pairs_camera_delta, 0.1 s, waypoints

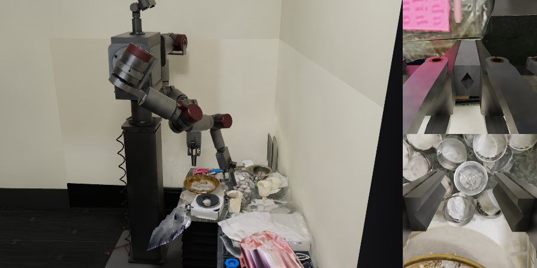R 155 259 1882, 30 91 29, -30 38 -88, 45. L -43 171 2239, -1 96 29, -99 -4 12, 0. Camera 955, 0 -94 -34

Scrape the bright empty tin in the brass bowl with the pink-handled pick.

R: position x=+0 y=-1 z=+1 rotation rx=-0.2 ry=+0.3 rz=-0.1 grip=+1 | L: position x=+0 y=+2 z=-2 rotation rx=+0.0 ry=+0.0 rz=-0.2
